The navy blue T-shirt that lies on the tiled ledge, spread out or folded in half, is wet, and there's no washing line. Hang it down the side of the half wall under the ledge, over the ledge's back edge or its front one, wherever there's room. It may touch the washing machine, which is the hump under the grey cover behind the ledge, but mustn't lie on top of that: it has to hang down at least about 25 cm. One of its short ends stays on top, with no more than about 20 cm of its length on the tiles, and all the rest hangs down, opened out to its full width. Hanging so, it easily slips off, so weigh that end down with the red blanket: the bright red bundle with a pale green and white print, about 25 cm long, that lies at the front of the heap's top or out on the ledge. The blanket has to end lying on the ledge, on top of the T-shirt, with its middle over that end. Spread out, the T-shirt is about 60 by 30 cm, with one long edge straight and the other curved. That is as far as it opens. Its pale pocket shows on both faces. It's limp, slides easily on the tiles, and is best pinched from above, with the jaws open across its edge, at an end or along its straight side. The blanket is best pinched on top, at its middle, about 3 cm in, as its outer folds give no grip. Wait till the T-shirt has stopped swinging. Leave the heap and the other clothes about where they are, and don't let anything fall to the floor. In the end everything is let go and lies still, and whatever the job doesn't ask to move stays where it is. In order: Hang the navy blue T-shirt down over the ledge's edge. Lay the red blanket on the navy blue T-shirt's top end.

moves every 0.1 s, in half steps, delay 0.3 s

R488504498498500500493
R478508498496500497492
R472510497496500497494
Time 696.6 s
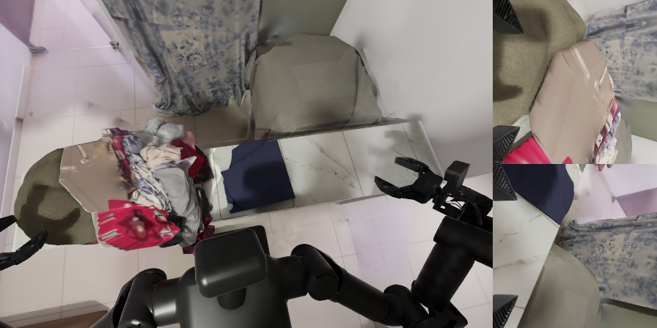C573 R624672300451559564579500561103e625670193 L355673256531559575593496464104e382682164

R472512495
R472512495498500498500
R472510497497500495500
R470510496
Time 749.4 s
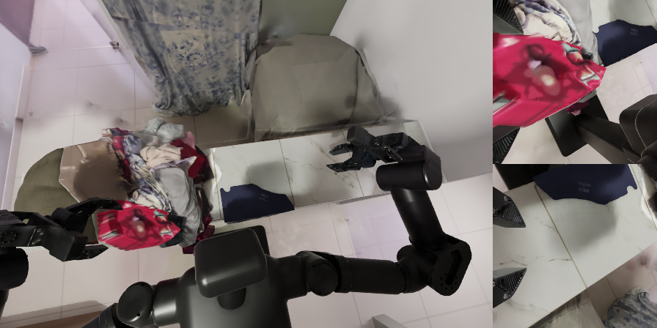C573 R591692311461591513531500595050e630654224 L417668249538593501472512405104e378638170

L500504498500500500470
L500506498500500500474
L500508498500500500487e519468485
L498508498e523460484
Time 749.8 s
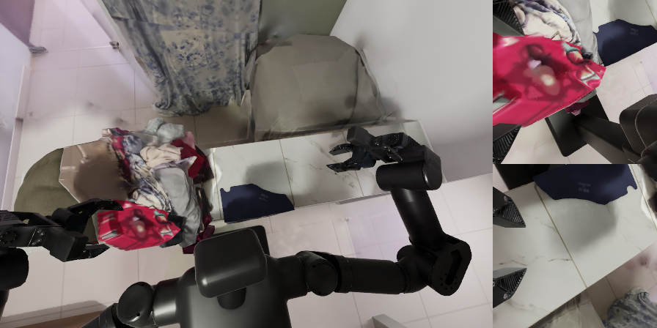C573 R591692311461591513531500595050e630654224 L417669249538593501472512405100e378638170

L494508497
L496506499
L498504500498500500470
L498506500498500500470e518470491
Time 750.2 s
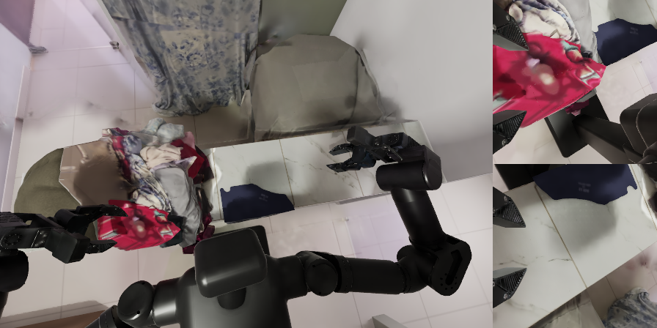C573 R591692311461591513531500595050e630654224 L418670249538593501471513405074e381634167

L498508500500500502476e523462488
L494508497498498502490
L498508498
L498508498
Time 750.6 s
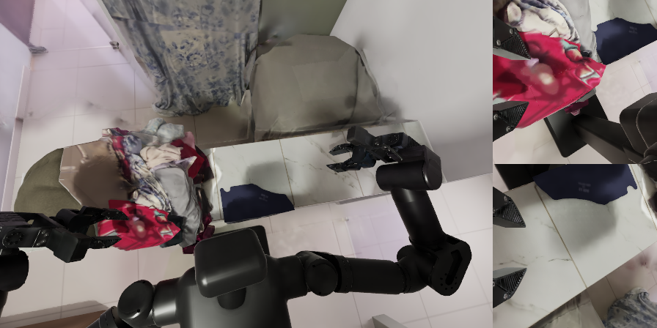C573 R591692311461591513531500595050e630654224 L418671249538592501471513405050e382632166

L498506498e518474493
L500506498500500502493e522468492
L496508497498498502493
L498508498500498500494
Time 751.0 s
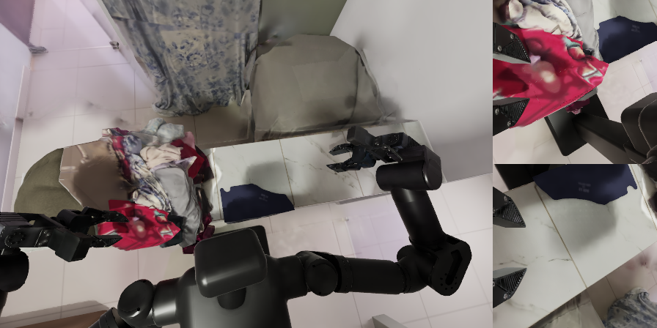C573 R591692311461591513531500595050e630654224 L418672249538592501471512405044e384629165

L498508498
L498506498e513480498
L498506498e514476499
L496508497
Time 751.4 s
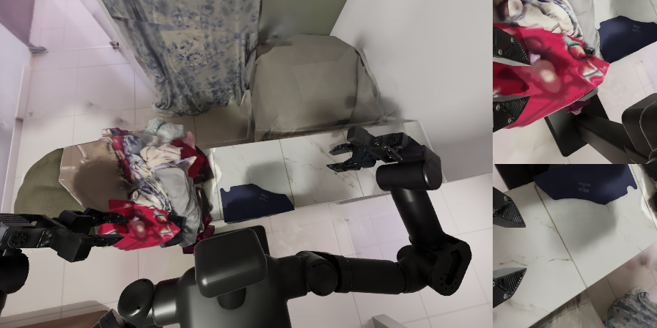C573 R591692311461591513531500595050e630654224 L417673248538593501472512405038e387625164

L498506500
L498506500
L498508500e509482504
L500508500e511480504
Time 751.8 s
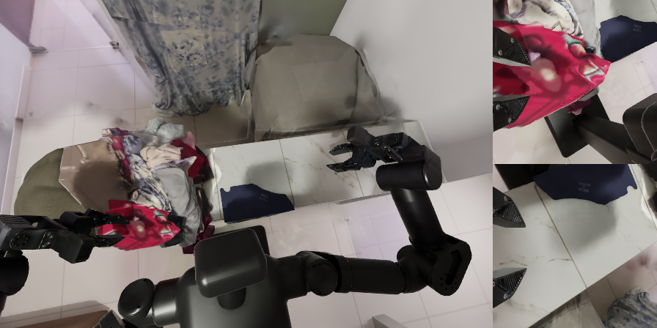C573 R591692311461591513531500595050e630654224 L417674248538593501472513405037e389623163

L498510498
L498508500
L500508498
L500508500
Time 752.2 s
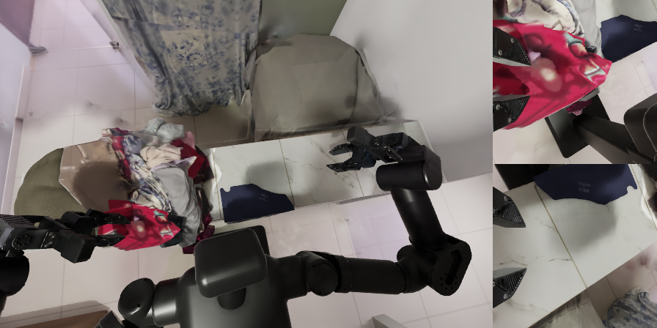C573 R591692311461591513531500595050e630654224 L417676248538593501472513405037e390621163

L500510500e507486505
L500508500e509482504
L496510497
L498508498
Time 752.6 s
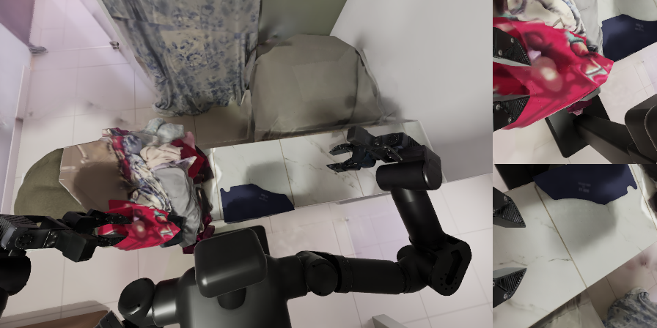C573 R591692311461591513531500595050e630654224 L417677248538593501472513405037e390621163

L500508498
L500508498
L498508500
L498508500
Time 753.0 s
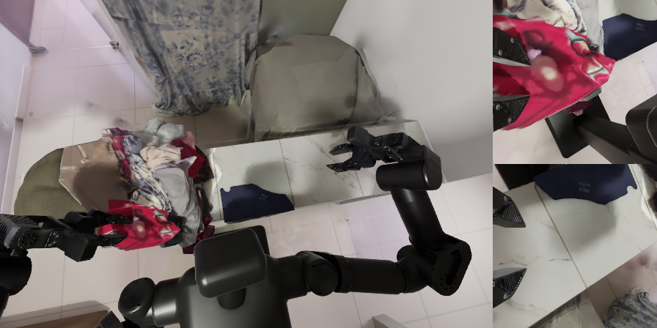C573 R591692311461591513531500595050e630654224 L417678248538593501472513405037e392619163

L500508500e503490505
L500508500e505490505
L500500500
L500500500
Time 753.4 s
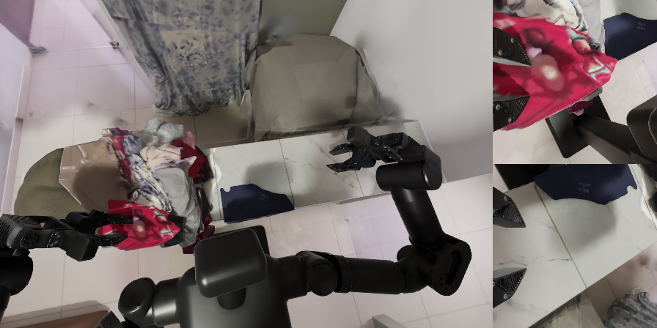C573 R591692311461591513531500595050e630654224 L417679248538593501472513405037e392619163

hold
hold
L498504500502500500485
L498508500502500500485
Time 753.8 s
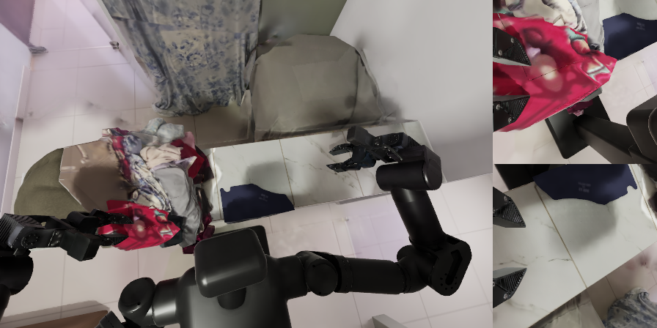C573 R591692311461591513531500595050e630654224 L418680248538593501472513405037e392618164

L500506500500500500467
L500504498498500500473
L500504498498500500484
L502504500500500500492
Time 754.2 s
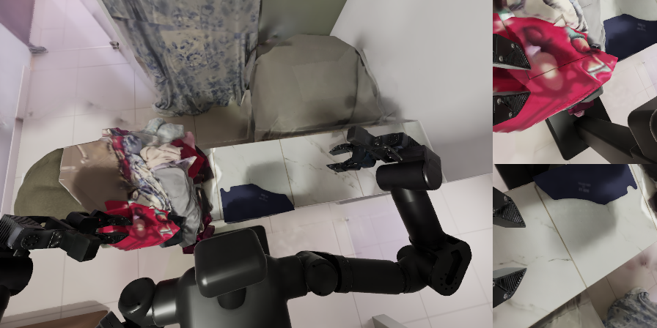C573 R591692311461591513531500595050e630654224 L417680248538593502472514405023e392618163

L502504500500500500492
L500504498500500500492
L502458502502500500492
L501412504506500499492
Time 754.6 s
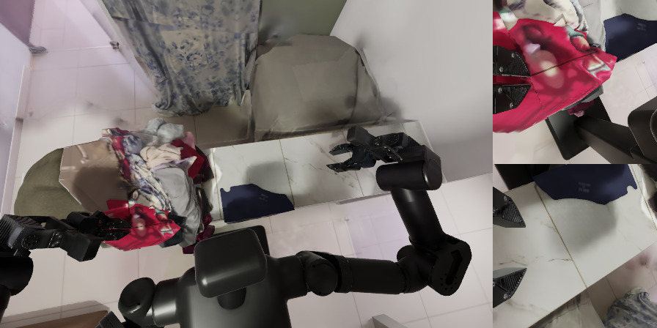C573 R591692311461591513531500595050e630654224 L417680248538593502472514405009e393618163

L497384516519496497492
L496382522527494495492
L497428514519496497492
L497474506508498500492
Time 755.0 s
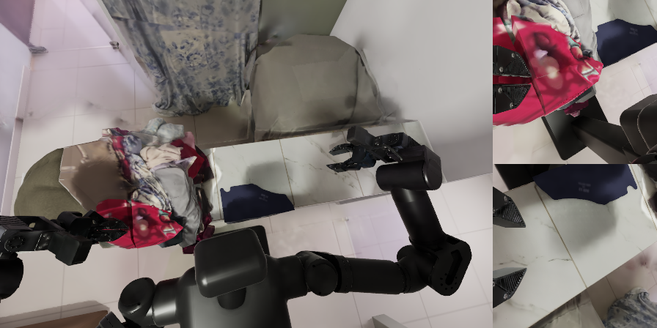C573 R591692311461591513531500595050e630654224 L418669249539592504472516405009e394617162

L500496500
hold
hold
hold
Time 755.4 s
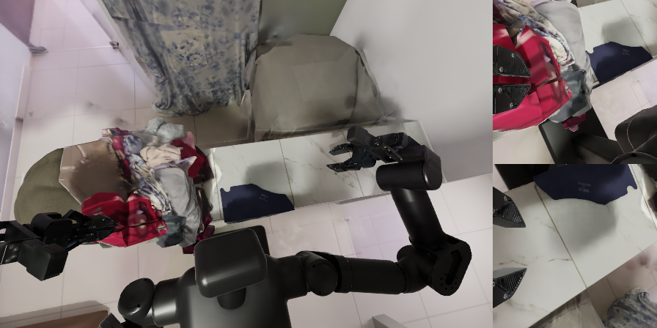C573 R591692311461591513531500595050e630654224 L418658251541590514475526407009e396617160

L498494502502498500492e499506496
L495484503507496497492e490524490
L493470507513494494492e477548483
L490454508520490492492e467570482
L493442507527490489492e460588486
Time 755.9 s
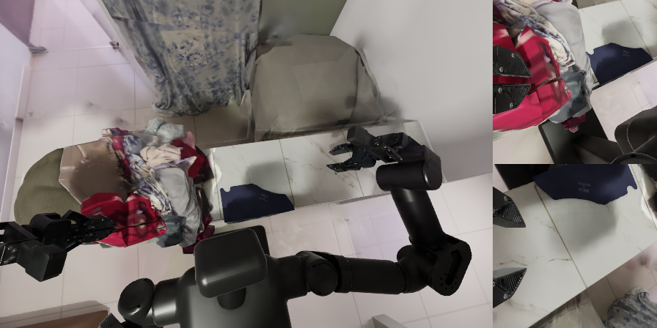C573 R591692311461591513531500595050e630654224 L418658251541590515476526407009e396618159

L497432504529492485492e454596495
L504424499530494483492e451596511
L509422496529498485492e452590526
L514424490527502487492e456576539
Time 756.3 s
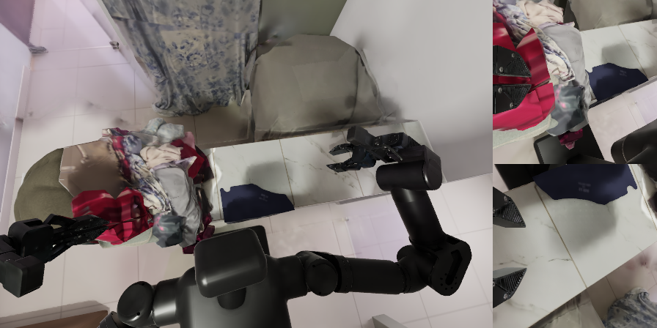C573 R591692311461591513531500595050e630654224 L416649252545585529485539409009e389632157

L517428487523502488492e461560544
L517436485520502492492e468544543
L515450486515504495492e477530536
L510468490511504496492e485518524
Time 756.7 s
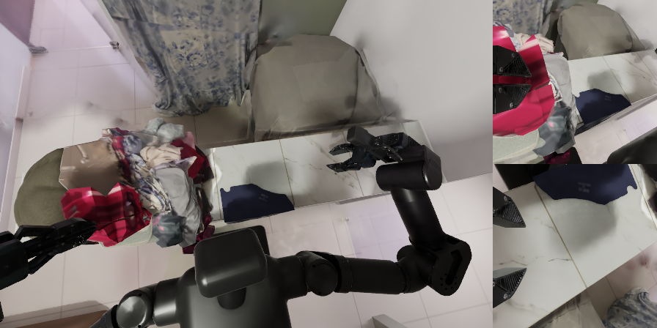C573 R591692311461591513531500595050e630654224 L417635251553574542493554416009e381647161

L505486497506502499492e494508511
L500494500
hold
hold
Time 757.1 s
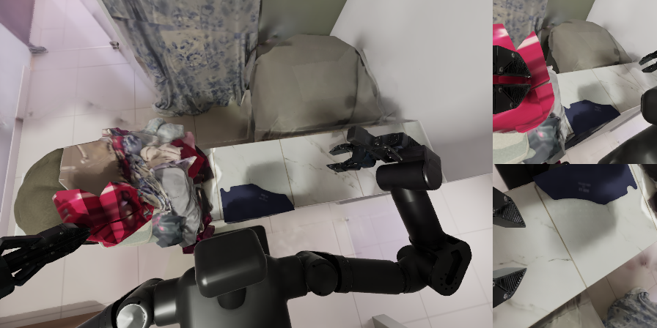C573 R591691311461591513531500595050e630654224 L420628248556568547493561421009e376653167

hold
hold
hold
hold
